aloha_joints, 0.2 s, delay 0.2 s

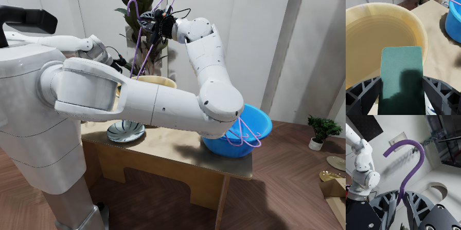R joints -32 -24 53 -102 57 -25 49, 420 -97 572, 14 98 17, 59 -22 78, 14. L joints -5 -42 6 -108 -121 44 39, 494 61 247, 47 -32 -82, -56 -83 -1, 58. Camera -286 -516 637, 79 33 -51, 38 -92 0
[-0.082, -0.732, 0.103, -1.892, -2.119, 0.776, 0.674, 0.73, -0.566, -0.421, 0.918, -1.777, 1.002, -0.437, 0.850, 0.18]

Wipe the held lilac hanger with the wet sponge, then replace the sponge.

[-0.081, -0.823, 0.151, -1.658, -1.995, 0.753, 0.511, 0.22, -0.563, -0.438, 0.935, -1.784, 0.950, -0.551, 0.877, 0.00]
